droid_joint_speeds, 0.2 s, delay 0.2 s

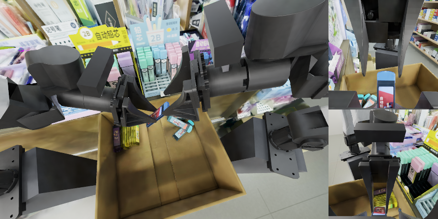R joints 4 65 33 11 -10 -3, 104 -58 280, 17 92 -35, 98 -19 -2, 55. L joints 5 97 37 44 37 7, 104 -17 227, -18 -96 -22, -98 18 4, 27. Camera -42 -28 519, 48 -7 -88, -14 -99 0

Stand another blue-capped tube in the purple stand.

[0.00, 0.05, 0.00, 0.05, 0.00, 0.00, 0.24, -0.01, -0.03, 0.02, -0.07, -0.02, 0.02, 0.77]
